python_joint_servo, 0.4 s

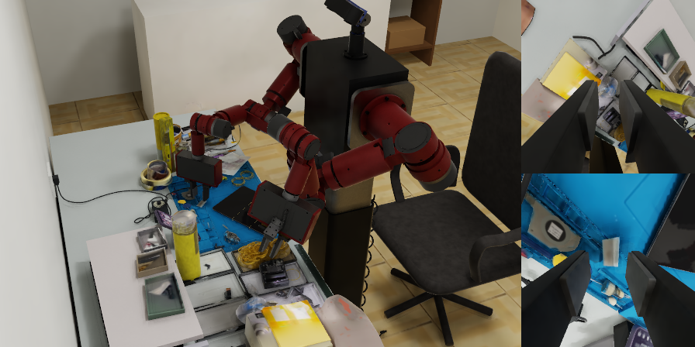R joints 149 -117 58 45 14 -104 -2, 446 -168 48, 3 1 -100, -70 71 -1, 34. L joints -144 -115 84 -112 41 140 -18, 429 434 300, 34 2 -94, 63 -75 21, 19. Camera 834 1470 1276, -29 -77 -56, -94 35 0
right.servo_j([2.596, -2.044, 1.017, 0.780, 0.251, -1.815, -0.040])
right.gripper.move(0.034)
left.servo_j([-2.519, -2.013, 1.473, -1.959, 0.717, 2.445, -0.319])
left.gripper.move(0.019)

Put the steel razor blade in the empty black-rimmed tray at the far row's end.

right.servo_j([2.554, -2.038, 1.010, 0.744, 0.241, -1.771, -0.062])
